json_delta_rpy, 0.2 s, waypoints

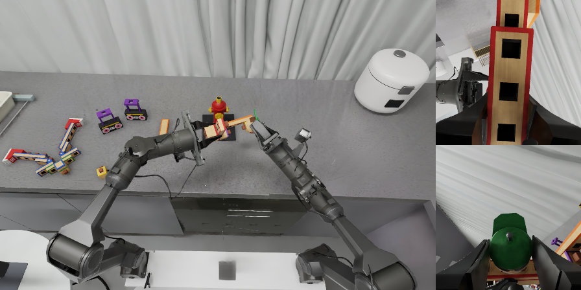R 296 -91 303, 70 65 29, 45 -9 -89, 47. L 287 27 288, 44 -88 -17, 83 32 46, 31. Camera -145 11 870, 55 1 -83, 3 -100 0

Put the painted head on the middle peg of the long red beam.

{"right": {"position": {"x": -4.7, "y": 23.9, "z": -6.0}, "rotation": {"roll": 1.1, "pitch": 1.1, "yaw": 3.5}, "grip": 0.03}, "left": {"position": {"x": -17.6, "y": -14.0, "z": 14.9}, "rotation": {"roll": -5.0, "pitch": 1.7, "yaw": -5.5}, "grip": 0.00}}
